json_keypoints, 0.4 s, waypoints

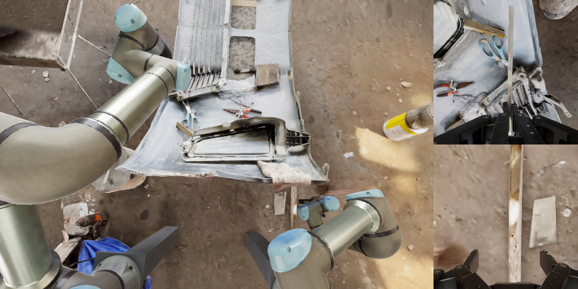R 275 -593 210, -1 0 -100, 0 100 0, 87. L 744 178 885, 6 -22 -97, 43 89 -17, 6. Camera 286 -15 1715, 21 1 -98, 7 -100 0
{"right": {"points": [275.9, -593.7, 329.6, 275.2, -646.8, 209.4, 275.2, -539.8, 209.8]}, "left": {"points": [736.9, 204.4, 1001.8, 749.9, 189.7, 882.7, 738.9, 166.8, 887.1]}}

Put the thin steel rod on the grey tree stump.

{"right": {"points": [275.9, -593.7, 329.7, 275.3, -646.9, 209.5, 275.3, -539.3, 210.0]}, "left": {"points": [726.6, 335.1, 1078.6, 742.4, 302.8, 963.7, 734.0, 285.3, 969.2]}}
